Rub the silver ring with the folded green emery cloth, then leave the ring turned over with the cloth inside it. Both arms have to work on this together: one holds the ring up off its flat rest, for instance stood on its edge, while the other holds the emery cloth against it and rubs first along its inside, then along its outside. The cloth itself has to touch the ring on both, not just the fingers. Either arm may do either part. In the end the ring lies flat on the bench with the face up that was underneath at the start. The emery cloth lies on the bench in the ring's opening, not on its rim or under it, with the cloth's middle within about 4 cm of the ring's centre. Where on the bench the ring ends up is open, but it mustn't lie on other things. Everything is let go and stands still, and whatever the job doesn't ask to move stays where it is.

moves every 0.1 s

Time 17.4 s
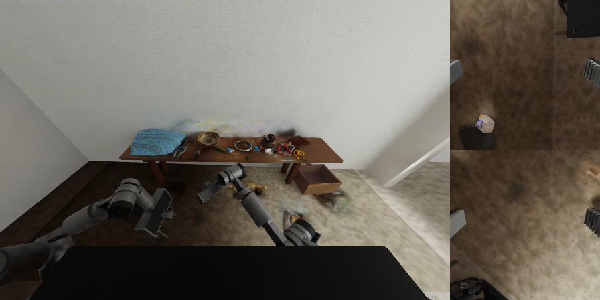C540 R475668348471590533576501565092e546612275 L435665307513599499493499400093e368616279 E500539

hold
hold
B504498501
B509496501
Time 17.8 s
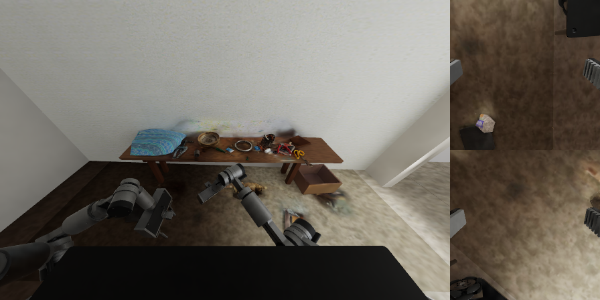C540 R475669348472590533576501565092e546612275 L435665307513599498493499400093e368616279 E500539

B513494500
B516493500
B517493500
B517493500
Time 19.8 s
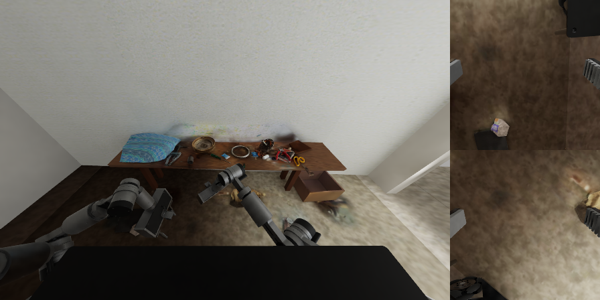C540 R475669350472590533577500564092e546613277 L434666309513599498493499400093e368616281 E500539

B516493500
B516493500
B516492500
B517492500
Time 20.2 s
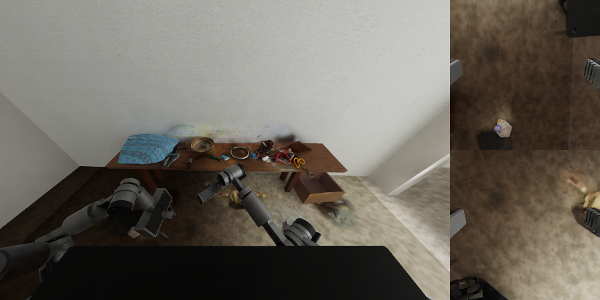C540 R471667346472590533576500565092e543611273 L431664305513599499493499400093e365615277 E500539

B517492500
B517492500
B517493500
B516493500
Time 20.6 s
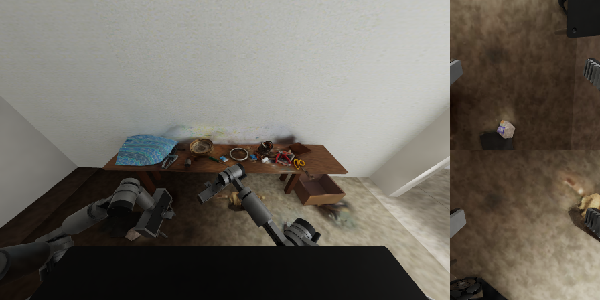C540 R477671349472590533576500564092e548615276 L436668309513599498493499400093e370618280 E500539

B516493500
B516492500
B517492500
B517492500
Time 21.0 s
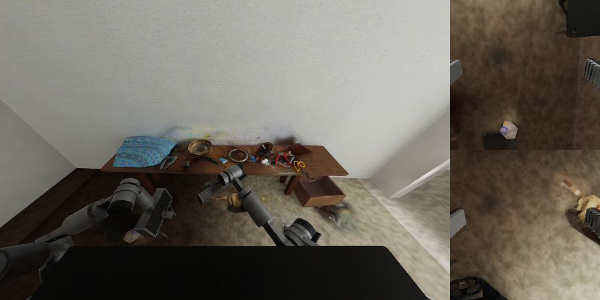C539 R475668350472590533577500564092e546612276 L434665310513599498492499400093e368615282 E500539

B517492500
B517492500
B517492500
B517493500
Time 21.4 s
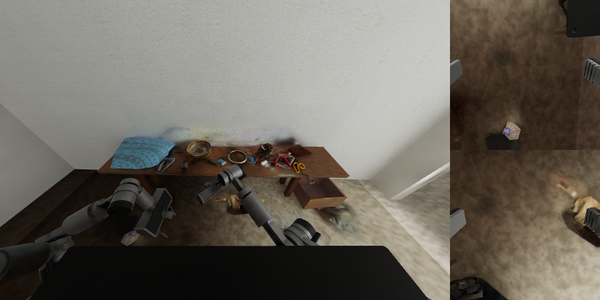C540 R475671351472590533576500565092e546615278 L435668310513599498493499400093e368619282 E500539

B516493500
B516493500
B516492500
B517492500
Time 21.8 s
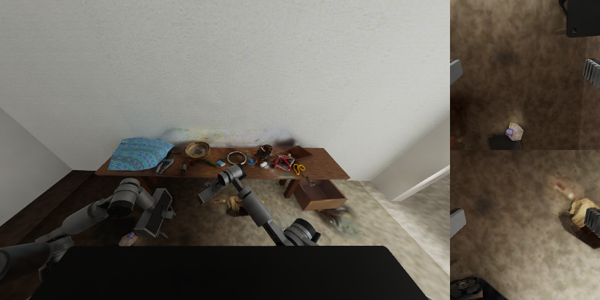C540 R476669349472590533577500564092e547613276 L436665309513599498492499400093e369616281 E500539

B517492500
B517492500
B517492500
B516493500
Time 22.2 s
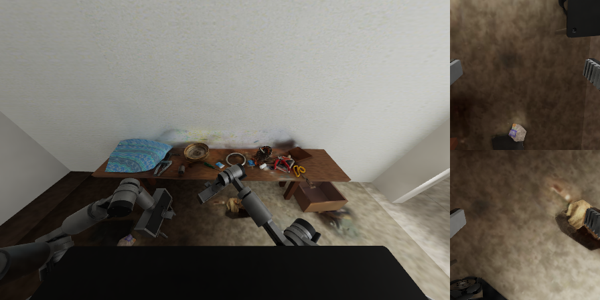C540 R475668350472590533576500565092e547612277 L435665309513599499493499400093e369615280 E500539

B516493500
B516493500
B516492500
B517492500
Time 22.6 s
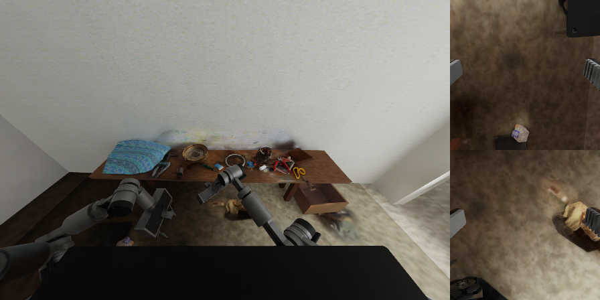C539 R475670353472590533576500564092e546614279 L434666312513599498493499400093e368617284 E500539

B517492500
B517492500
B517492500
B517492500
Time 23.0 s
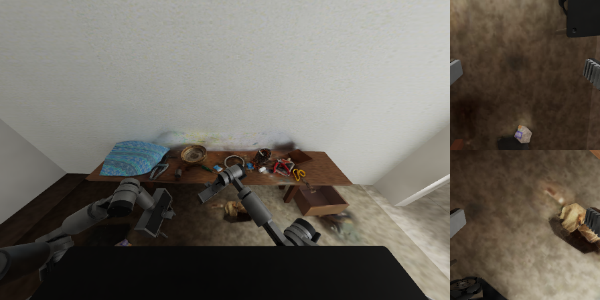C539 R474668349472590532576500565092e546612276 L434664307513599499494499400093e368615278 E500539

B516493500
B516493500
B516493500
B517492500
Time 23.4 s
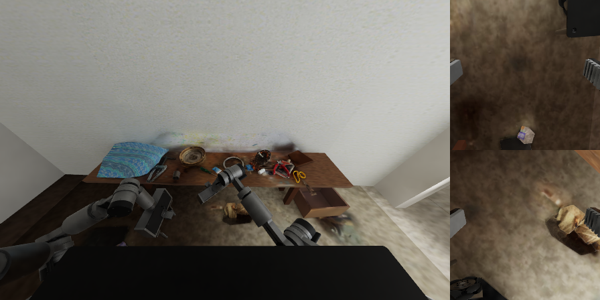C539 R475667350472590533576500565092e547611277 L435663309513599498493499400093e369614281 E500539

B517492500
B517492500
B517492500
B516493501
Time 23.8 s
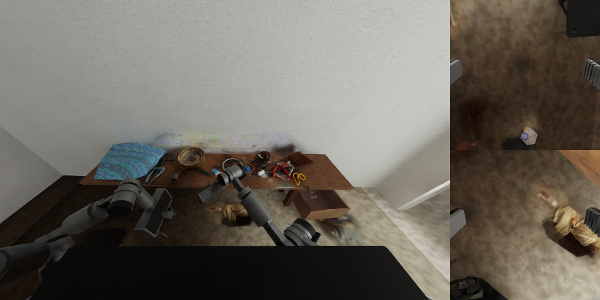C540 R477665349472590532576500565092e549609276 L437662308513599499494499400093e370613279 E500539

B516493500
B516492500
B517492500
B517492500
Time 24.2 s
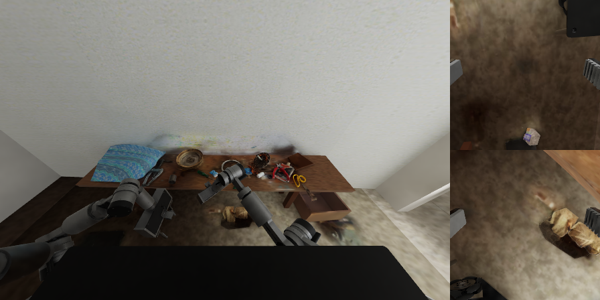C539 R478668349472590533576500565092e549612276 L437665309513599498493499400093e371615280 E500539

B517492500
B517492500
B516493500
B516493500
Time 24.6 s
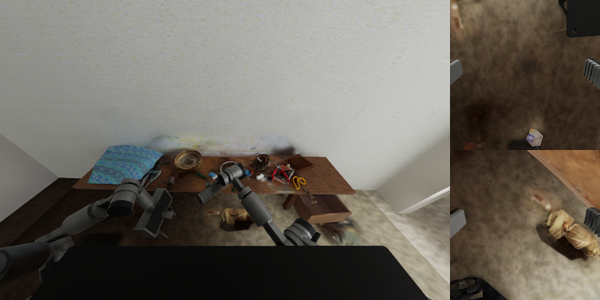C540 R474666347472590533577500564092e544610273 L433663306513599498492499400093e366613278 E500539

B516493500
B517492500
B517492500
B517492500
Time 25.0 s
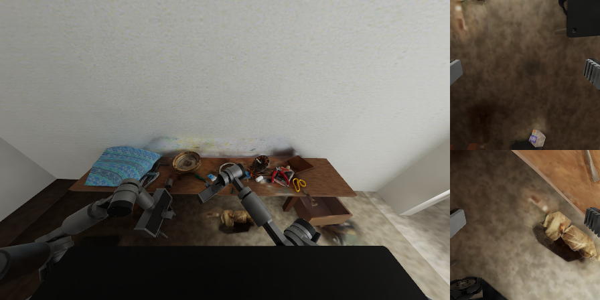C540 R476667349472590533576500565092e548611276 L436663308513599499493499400093e370614279 E500539

B517492500
B516492500
B516492500
B516493500
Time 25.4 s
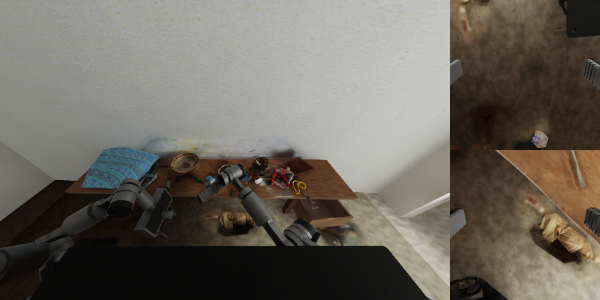C540 R476664348472590533576500565092e547608275 L435660307513599498493499400093e369611279 E500539

B517493500
B517493500
B517492500
B517492500
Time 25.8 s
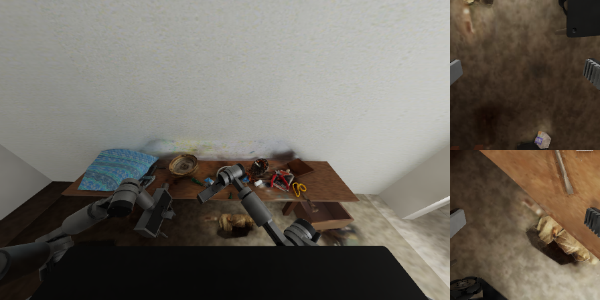C540 R478665350472590533576500565092e549609277 L437662309513599499493499400093e371613280 E500539

B516492500
B516492500
B516492500
B517493500
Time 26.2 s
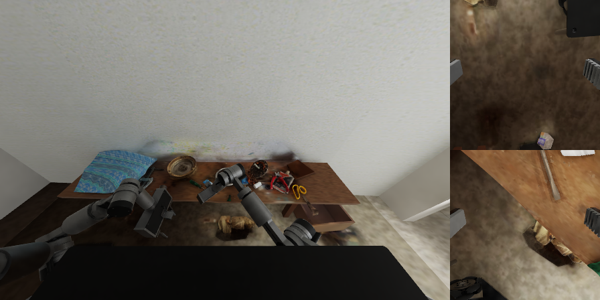C540 R477668348472590533577500564092e548612274 L437664307513599498492499400093e370615279 E500539

B517493500
B517493500
B517492500
B517492500
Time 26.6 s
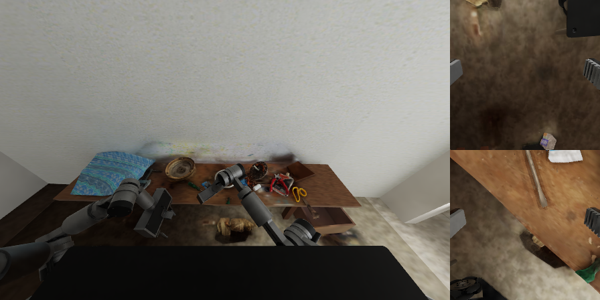C540 R475666346472590533576500564092e546610272 L435663305513599498493499400093e368614277 E500539

B517492500
B516492500
B516492500
B516492500
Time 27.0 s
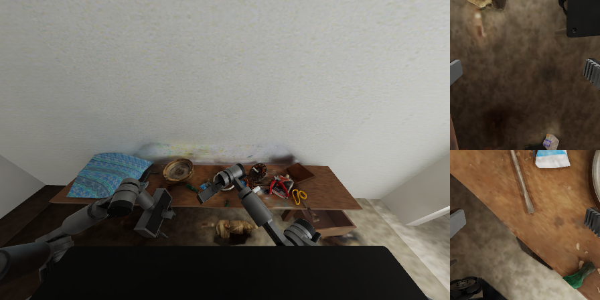C540 R478670349472590533577500564092e549614276 L438667309513599498492499400093e371618280 E500539

B517493500
B517493500
B517493500
B517492500
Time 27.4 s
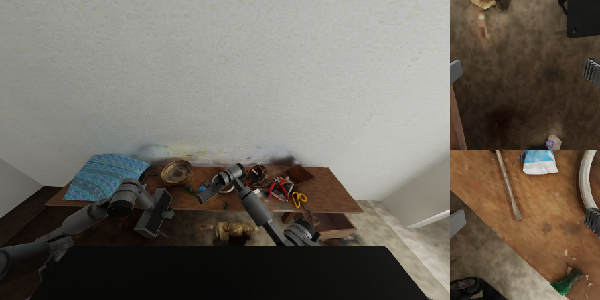C540 R472668347472590533576500565092e543612274 L432665306513599498493499400093e365616278 E500539

B516492500
B516492500
B516492500
B517492500
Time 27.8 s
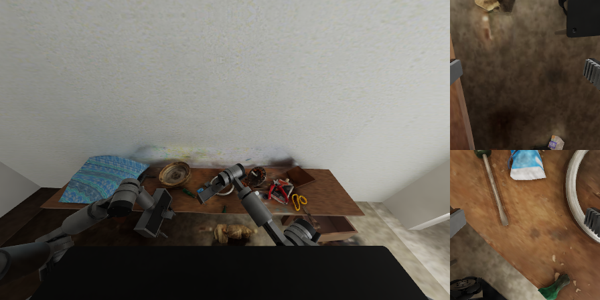C538 R476663351472590533577500564092e547607277 L435660311513599498492499400093e369611283 E500539

B517492500
B517493500
B517493500
B516493500
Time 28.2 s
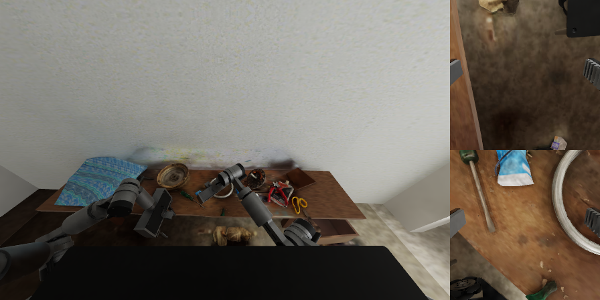C540 R482666347472590532576500565092e554610275 L442662306513599499493499400093e376613277 E500539

B516492500
B516492500
B517492500
B517492500
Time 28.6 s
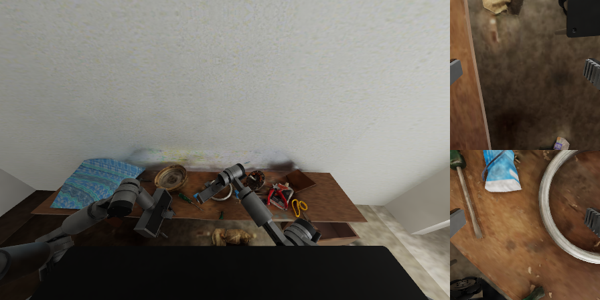C540 R472668349472590533576500565092e544612276 L432664308513599498493499400093e366615280 E500539

B517492500
B517492500
B517493500
B517493500
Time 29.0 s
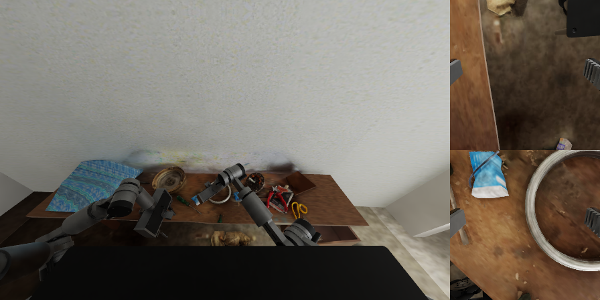C539 R474666348472590533576500565092e546610275 L434663307513599498493499400093e368614279 E500539

B516493500
B516492500
B516492500
B516492500
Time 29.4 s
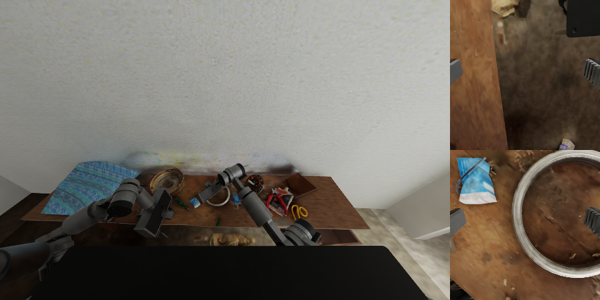C540 R476668347472590532576500565092e548612274 L436665306513599499494499400093e370616277 E500539

B517492500
B517492500
B517492500
B517493500
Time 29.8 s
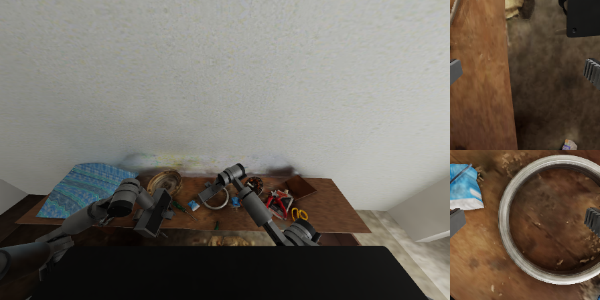C540 R475667349472590533576500565092e547611276 L435664308513599498493499400093e369614280 E500539

B516493500
B516493500
B516492500
B512494500
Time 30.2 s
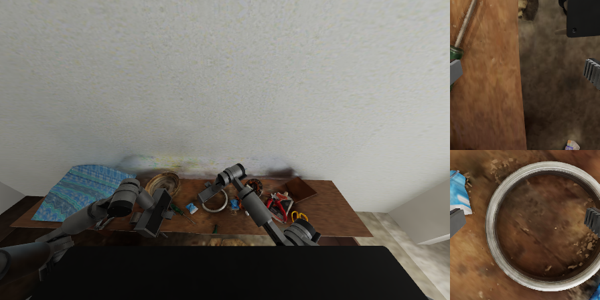C540 R477667349472590532576500565092e549611276 L437664308513599499493499400093e370615279 E500539

B508496500
hold
hold
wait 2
R498503496500498499491
